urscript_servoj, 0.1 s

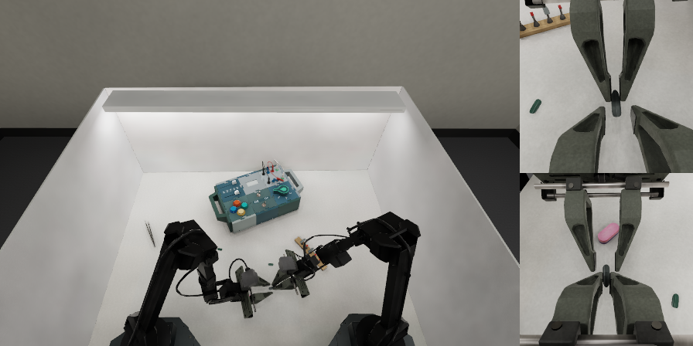R joints 22 20 52 -97 -43 25, 185 -48 59, -18 68 -71, 97 24 -2, 5. L joints -48 31 61 27 -61 2, 176 -17 51, 21 -82 -53, -97 -24 0, 21. Camera -127 18 975, 67 -1 -74, -1 -100 1
servoj([0.3904, 0.3540, 0.9111, -1.6956, -0.7531, 0.4443]) # right
rq_move(236) # right
servoj([-0.8361, 0.5493, 1.0655, 0.4681, -1.0642, 0.0394]) # left
rq_move(177) # left

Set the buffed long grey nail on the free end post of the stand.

rq_move(255) # right
servoj([-0.8386, 0.5492, 1.0584, 0.4667, -1.0583, 0.0288]) # left
rq_move(182) # left
